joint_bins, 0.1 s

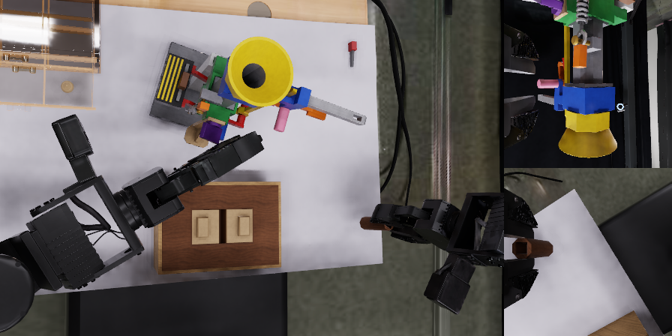R joints 85 -78 -68 -139 16 -21 72, 219 -295 124, -5 13 -99, 51 86 9, 23. L joints -77 82 -111 -145 147 -8 -20, 346 26 308, 49 -87 2, -4 0 100, 28. Camera 292 202 876, 4 -30 -95, -1 -95 30

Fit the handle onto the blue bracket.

126 128 127 135 114 126 126 0 128 128 128 128 128 128 128 85
